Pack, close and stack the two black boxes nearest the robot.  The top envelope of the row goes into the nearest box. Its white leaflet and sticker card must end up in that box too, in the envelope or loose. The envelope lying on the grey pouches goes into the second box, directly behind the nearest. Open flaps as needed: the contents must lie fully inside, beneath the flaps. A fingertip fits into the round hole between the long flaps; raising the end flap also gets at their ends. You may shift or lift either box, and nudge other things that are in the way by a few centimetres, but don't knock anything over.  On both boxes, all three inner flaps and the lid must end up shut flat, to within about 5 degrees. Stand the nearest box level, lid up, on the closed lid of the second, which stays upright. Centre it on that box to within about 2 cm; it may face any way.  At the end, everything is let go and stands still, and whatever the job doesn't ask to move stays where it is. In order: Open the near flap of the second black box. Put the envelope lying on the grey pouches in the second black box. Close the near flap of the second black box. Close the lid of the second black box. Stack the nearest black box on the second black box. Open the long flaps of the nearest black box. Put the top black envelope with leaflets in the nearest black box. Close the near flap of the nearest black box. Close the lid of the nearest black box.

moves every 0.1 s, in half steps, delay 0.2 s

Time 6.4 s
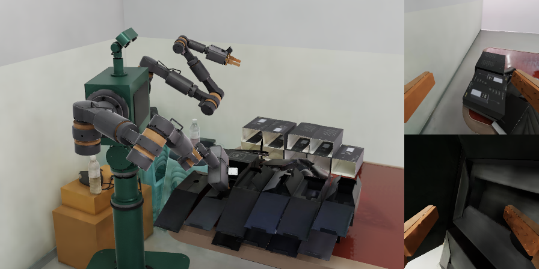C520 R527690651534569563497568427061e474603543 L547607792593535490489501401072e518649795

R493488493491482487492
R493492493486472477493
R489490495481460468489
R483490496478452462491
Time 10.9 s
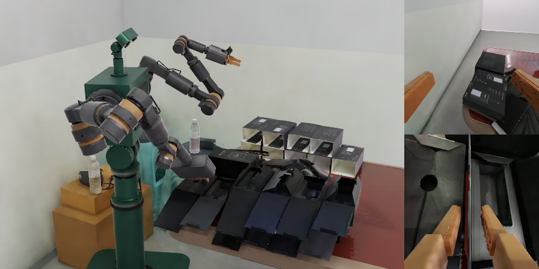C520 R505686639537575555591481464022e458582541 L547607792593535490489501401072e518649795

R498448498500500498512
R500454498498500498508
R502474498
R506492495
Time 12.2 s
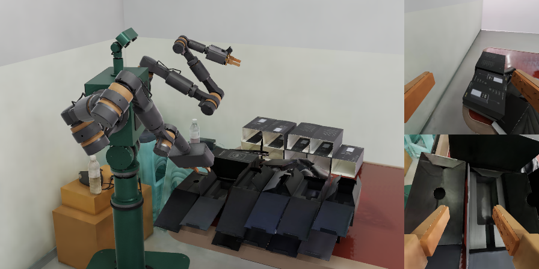C520 R506675640536576555592482464040e455571548 L547607792593535490489501401072e518649795

R583470560498502518500
R593464567496502519500
R595466569496500521500
R598472570496500521500
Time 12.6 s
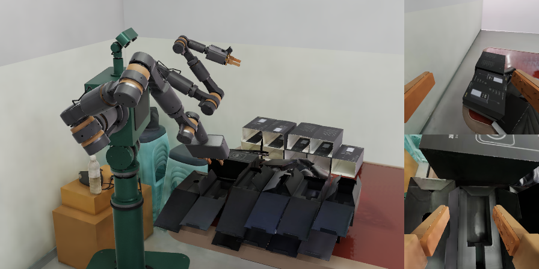C520 R521670652525581553593496463040e464563567 L547607792593535490489501401072e518649795

R596480573496500521500
R594492573498502520500
R594502571498506518500
R592516571502518504508
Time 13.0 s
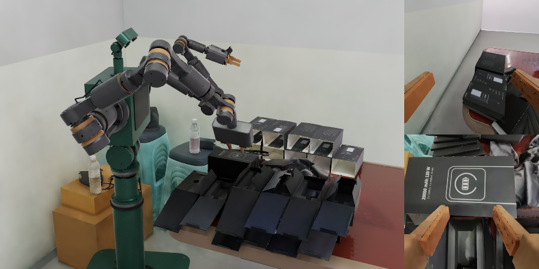C520 R541665667512585552592511462040e475563593 L547607792593535490489501401072e518649795

R590524573507528491508
R584536572507532491511
R584544572507532489508
R580554572507532489510
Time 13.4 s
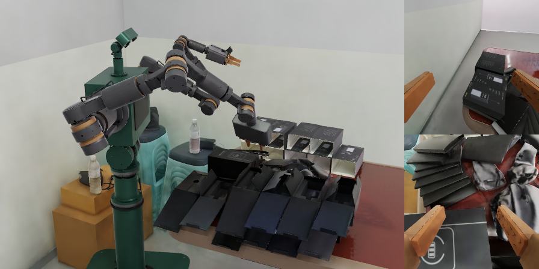C520 R560670682522582552583512445053e485573610 L547607792593535490489501401072e518649795

R580558572509532491507
R575556569507528491509
R569554563507528491507
R551540549505520493506
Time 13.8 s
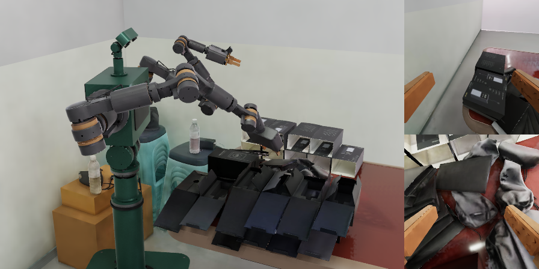C520 R576680695539578550570511429065e490585622 L547607792593535490489501401072e518649795

R534526535504512496500
R518512516502506496500
R504504504
hold
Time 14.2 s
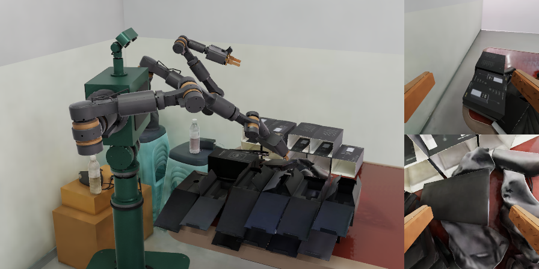C520 R586688704549574546560510420072e492598634 L547607792593535490489501401072e518649795

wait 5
R509518511496504500500
R520538522492508499500
R519546528492504499500
R521544526496502498500
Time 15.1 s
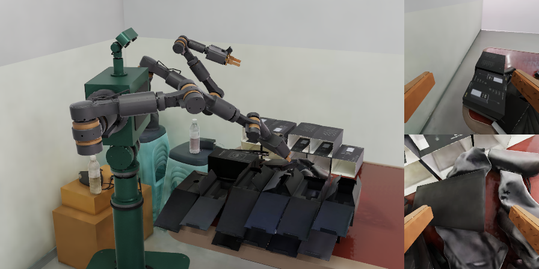C520 R589691706551575542556508418072e492604637 L547607792593535490489501401072e518649795

R520536522
R516532520
R511518509500500500488
R504508500500500500488
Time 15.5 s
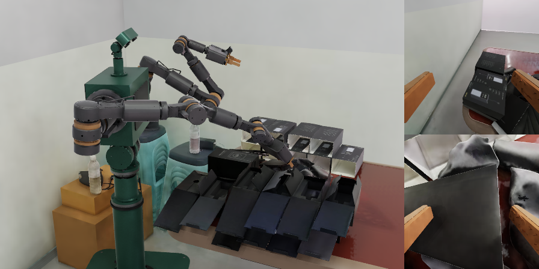C520 R593699710552576540556506417072e492617643 L547607792593535490489501401072e518649795

R502502498498500500481
R502500498498500500485
R502500498500500498479
R502502496500498498483
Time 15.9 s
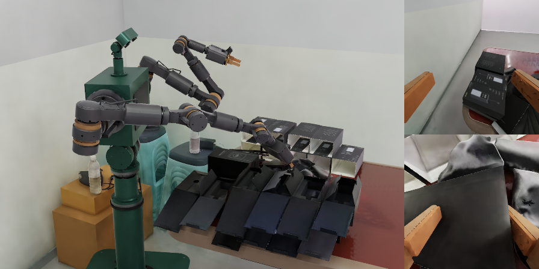C520 R594699710552575540554507416052e492622643 L547607792593535490489501401072e518649795

R499490494498496500476
R497480492496496500478
R497474492500496500471
R496472496502496502475
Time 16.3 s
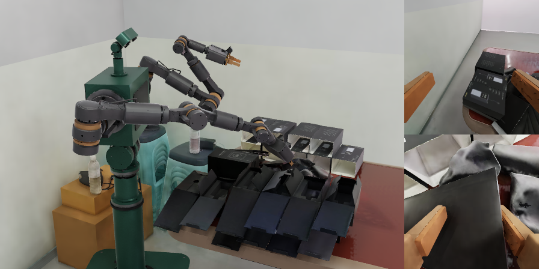C520 R594696710552575541553509416041e492619643 L547607792593535490489501401072e518649795

R494470497507496505472
R494468499509494505476
R494470499513494509472
R492468501515496511475
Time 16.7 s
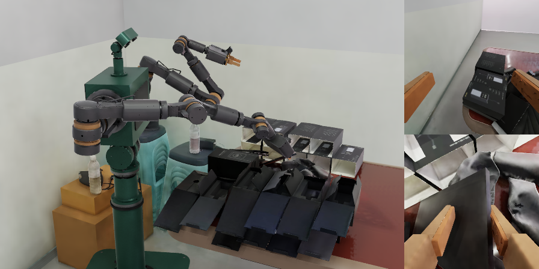C520 R593690710548574546555515418026e493613641 L547607792593535490489501401072e518649795

R492468503522496514478
R491468507526494515481
R491470507528496517484
R487470511528496519486
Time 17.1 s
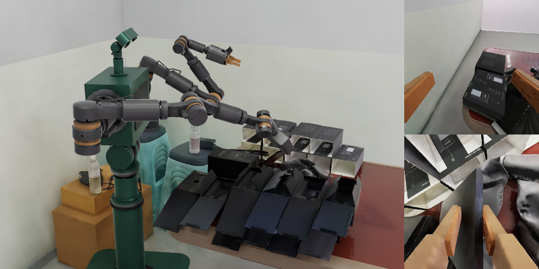C520 R590683711538571559556534424015e495612636 L547607792593535490489501401072e518649795

R489476509524496516488
R493480507521498512490
R501472492511502507491
R510462477502508502492
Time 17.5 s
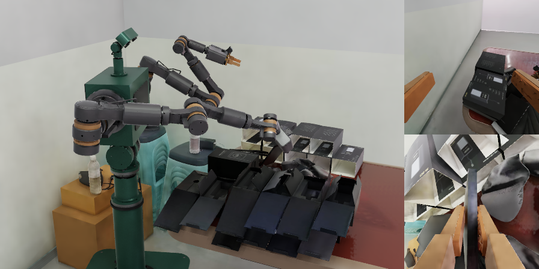C520 R587678714528563573553553434009e497614631 L547607792593535490489501401072e518649795

R509446469500510500492
R507440465500510500492
R495430466500514500492
R481424468500518500492
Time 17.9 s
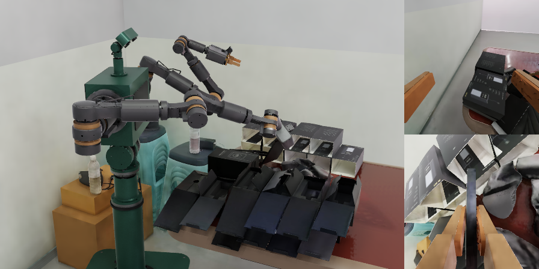C520 R589668708532562571548555431009e495603627 L547607792593535490489501401072e518649795

R481436474500512500493
R486454481500508500493
R493476491
R498492498
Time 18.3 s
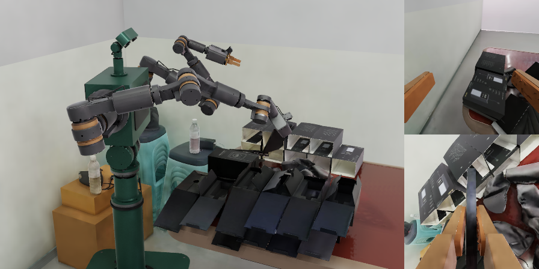C520 R586656702539563568541554427009e491587623 L547607792593535490489501401072e518649795

hold
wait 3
R489490487496502500493
R475480472494506501493
R459462452490508499493
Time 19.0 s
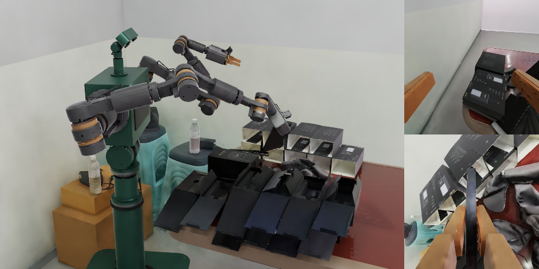C520 R584655701539563567540554426009e488580622 L547607792593535490489501401072e518649795

R443454437486510499493
R437444430484512500493
R434444426482512502493
R434442424482512502493
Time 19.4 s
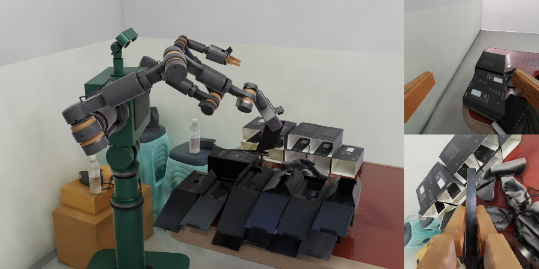C520 R573646689544569557534547418009e476564620 L547607792593535490489501401072e518649795

R432442423482514500493
R432442423482514500493
R432442425482512500493
R434454426480512500493
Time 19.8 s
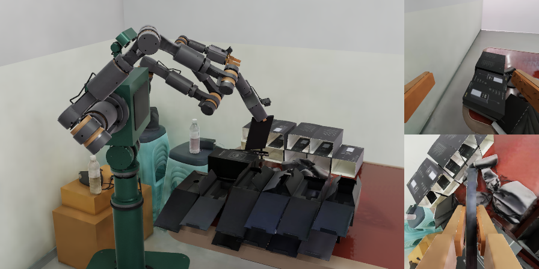C520 R559634672548577543524535410009e456548621 L547607792593535490489501401072e518649795

R436466426480514500493
R438490426502518498493
R438510428522524496493
R436538428534526497493
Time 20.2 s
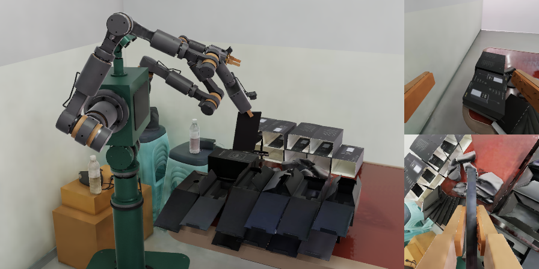C520 R547628659551580531516526405009e440541621 L547607792593535490489501401072e518649795

R437554432538526494493
R436566442538526498493
R458536466528516499493
R463534452532518497493e528644306
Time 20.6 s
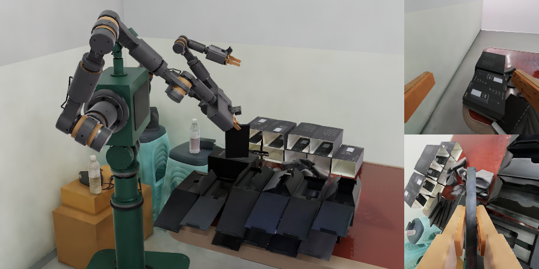C520 R533639643562569536498548412009e438547577 L547607792593535490489501401072e518649795

R449556435538526494493
R440570426542530496493
R443564433538526496493
R447562437534524499493
